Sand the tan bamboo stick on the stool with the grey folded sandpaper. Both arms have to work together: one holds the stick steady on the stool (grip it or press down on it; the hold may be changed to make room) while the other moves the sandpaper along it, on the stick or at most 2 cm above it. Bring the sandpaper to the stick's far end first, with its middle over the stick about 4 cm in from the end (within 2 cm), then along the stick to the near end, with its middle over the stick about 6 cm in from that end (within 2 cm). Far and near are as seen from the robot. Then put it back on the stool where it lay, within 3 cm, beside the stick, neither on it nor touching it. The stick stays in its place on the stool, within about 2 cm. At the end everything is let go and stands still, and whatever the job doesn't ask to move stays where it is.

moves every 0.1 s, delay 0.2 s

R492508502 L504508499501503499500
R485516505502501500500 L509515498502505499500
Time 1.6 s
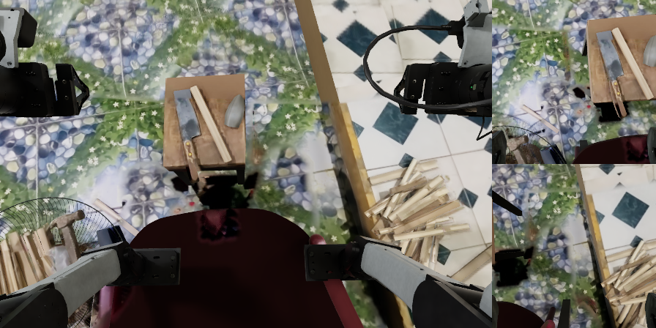C575 R572607306501590544600500498098 L424605306501588547600498501098

R476525507503502500500 L515522496504508498486
R473526505503504500500 L520521494507511498486
R473527504503505499500 L522521493507513497494
R483518502503506499500 L518513494506511497500
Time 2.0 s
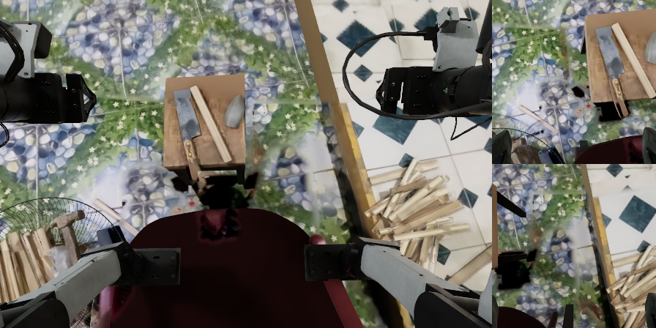C575 R564615309499589546600500501098 L426614306504588548600498497085

R484519502503507499494 L519514496505511497490
R481521505504507499494 L521517497507512497490
R476526506504506499500 L523522495507513497500
R485519503502506499500 L518514495505510497500
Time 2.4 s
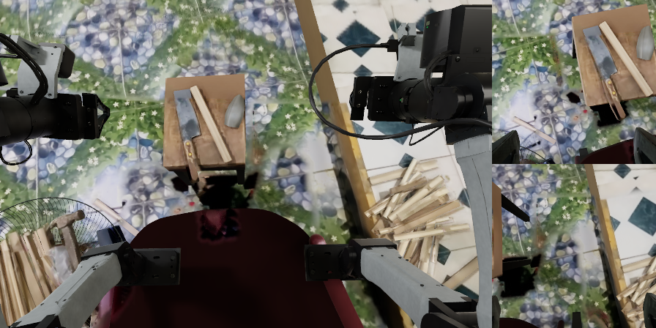C575 R556623311501587548600500499093 L430621304510585551599496488076

R486519503503506499500 L518514495505511497491
R482521507505506499500 L520517497507512497491
R476528507504505499500 L523523495507513497495
R485520504502506499500 L519515495505511497500
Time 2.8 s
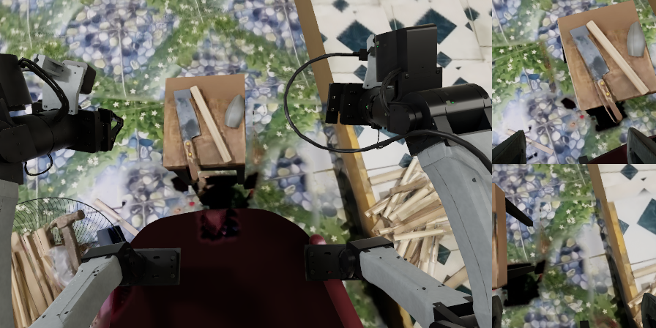C575 R548631314501586551600500497093 L435628303516583554598495479067

R485521505502506498495 L519515495505511497490
R481525508503506498495 L520517497506512497491
R476531508503505498500 L523522495506513496500
R486525504501506498500 L518515496505511497500
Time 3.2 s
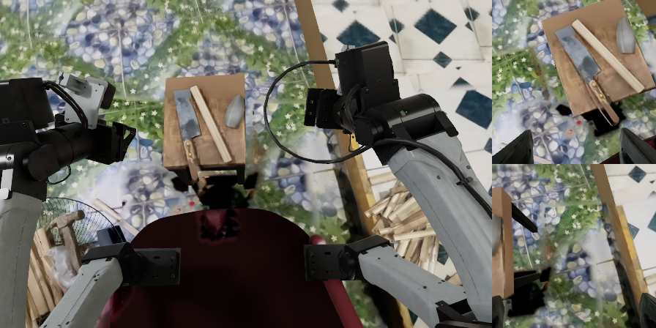C575 R541638316502584554600501495088 L439636302522580555595494471057

R486523504502506498500 L518515495505511497490
R482524508504506498500 L520516496507512497490
R476531508504505498500 L523522494507513496495
R486525504502505497500 L518515495505511497500
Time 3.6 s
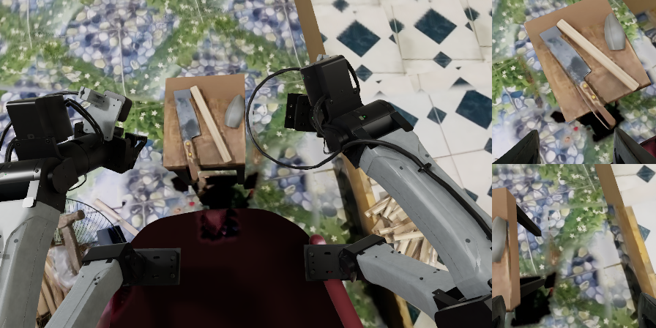C575 R533646319503582557600501493088 L444644301528578556592494462048

R486524504502506497495 L518515495505511497490
R482523508504506498495 L520517497507512497491
R476531509504505498500 L523523494506514496500
R486525504502505497500 L518516493504511496500
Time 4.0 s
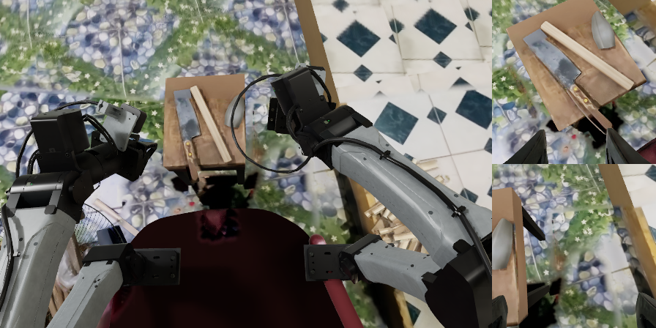C575 R525655321505581559600500491084 L448651301534574557589495454038

R486524504503505497500 L518515494504511496490
R482523507505505498500 L520518495506512496490
R476530508504505498500 L523524493506514496495
R485523504503504497500 L519519492503511497500
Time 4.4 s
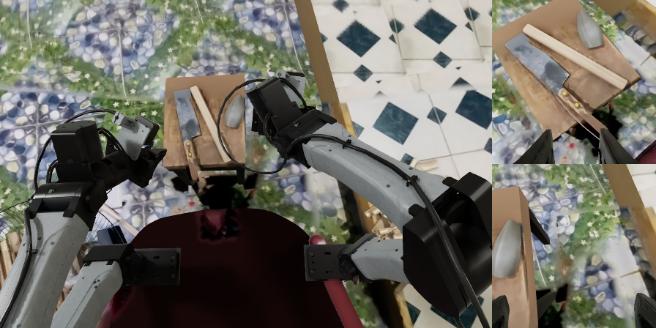C575 R519663323507580560599500489084 L452657300540571557585495447031

R484519507504505498500 L519519492502511497490
R478517512507505500500 L520520495505512497490
R471523514507505499500 L521526492504513497500
R478514512506504499500 L517520490502511497500
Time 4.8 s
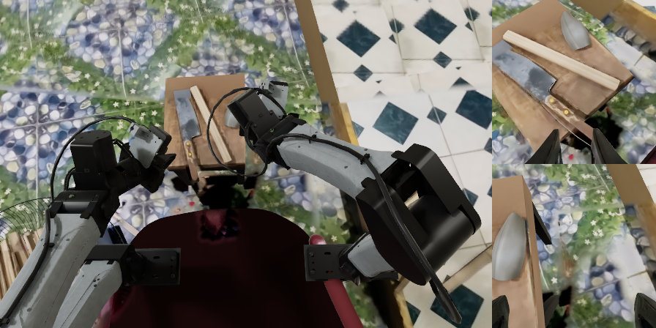C575 R512674324510579561599498487084 L457665299548567557579497438019

R477512514507504500493 L518519491502511497491
R473512517508504501493 L520520493505512496491
R469518516508504501500 L521525490503513496500
R477515511506504500500 L516521488500511497500
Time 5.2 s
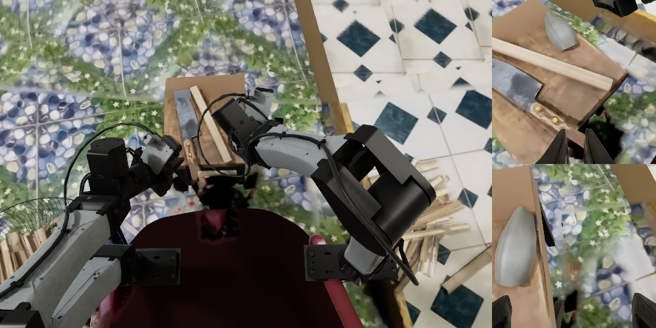C575 R504682327511577563599497485077 L462673299554563556573499431010

R480511511506504500500 L515516489501510497490
R481506513507504501500 L515512493503509497490
R480506512507503501500 L514513491502509497500
R484506509506503500500 L512512491501508498500
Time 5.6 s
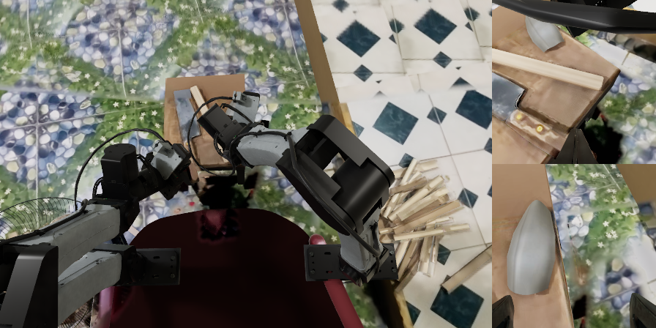C575 R499689328513576563599497484077 L465679297558561553568499427000

R486505508506503500500 L511509492501508498500
R487502509506503500500 L510506493501507498500
R487501508505502500500 L509505493501506498500
R488501508505502500500 L509504494501506498500
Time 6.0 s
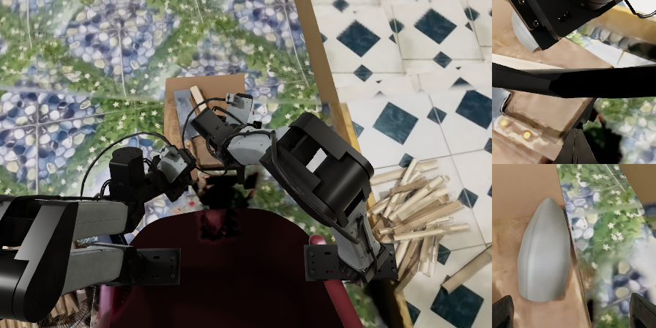C575 R495693330514575565598497482077 L467684296562560551564499423000

R488501507505502500500 L508504494501506498500
R489502507505502500500 L508504494502506498500
R490500506505502500500 L508502494501506498500
R492498506504501500500 L507501494500505498500
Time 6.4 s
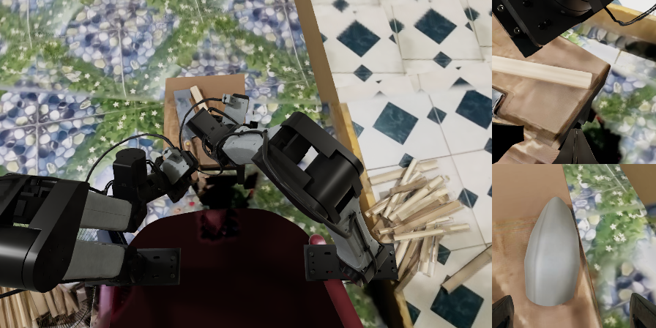C575 R493695330514574566598497482077 L468685296563559550562500422000

R493496506504501501500 L506498495501504498500
R493495506504501501500 L505498496501504498500
R494496506504501500500 L505497496501504498500
R494496505504501500500 L505498496501504499500
